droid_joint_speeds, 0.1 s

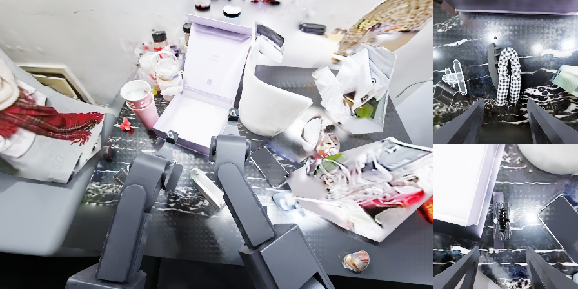R joints -4 -13 29 -94 19 -34 80, 487 -14 106, 43 -5 -90, -13 -99 -1, 55. L joints -7 -3 -9 111 -8 -9 -85, 426 173 91, 33 10 -94, -27 -94 -19, 52. Torso joints 27. Base. Camera 219 25 614, 50 0 -87, -1 -100 0

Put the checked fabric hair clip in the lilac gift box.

[0.00, 0.00, 0.00, 0.01, 0.00, 0.00, 0.00, 0.45, 0.01, 0.00, 0.01, -0.05, 0.00, 0.00, 0.10, 0.49, 0.000, 0.000, 0.000, 0.00]
